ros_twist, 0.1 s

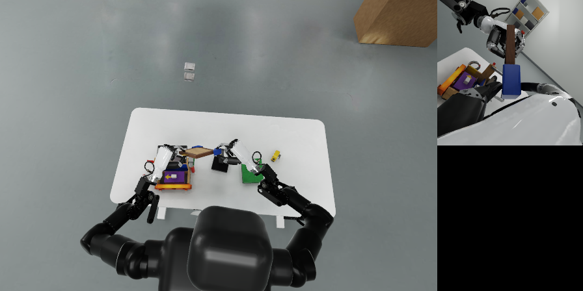R 424 13 309, 1 99 -15, 76 9 65, 22, tips -19 118 200, -20 166 220, -32 110 174, -53 115 167, -72 125 156. L 418 157 288, 32 -93 -18, 73 12 67, 13, tips 30 117 189, 33 168 199, 39 126 148, 60 131 142, 82 134 135. Camera 37 5 1247, 41 0 -91, 4 -100 1

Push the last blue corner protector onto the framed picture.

right_twist: {linear: {x: -0.004, y: 0.034, z: -0.006}, angular: {x: 0.00, y: 0.00, z: 0.00}}
right_gripper: {position: 0.000}
right_thumb: {thumb_x: 0.000, thumb_y: 0.000, thumb_z: 0.000}
right_index: {index_x: 0.000, index_y: 0.000, index_z: 0.000}
right_middle: {middle_x: 0.000, middle_y: 0.000, middle_z: 0.000}
right_ring: {ring_x: 0.000, ring_y: 0.000, ring_z: 0.000}
right_little: {little_x: 0.000, little_y: 0.000, little_z: 0.000}
left_twist: {linear: {x: 0.000, y: 0.000, z: 0.000}, angular: {x: 0.00, y: 0.00, z: 0.00}}
left_gripper: {position: 0.000}
left_thumb: {thumb_x: 0.000, thumb_y: 0.000, thumb_z: 0.000}
left_index: {index_x: 0.000, index_y: 0.000, index_z: 0.000}
left_middle: {middle_x: 0.000, middle_y: 0.000, middle_z: 0.000}
left_ring: {ring_x: 0.000, ring_y: 0.000, ring_z: 0.000}
left_little: {little_x: 0.000, little_y: 0.000, little_z: 0.000}
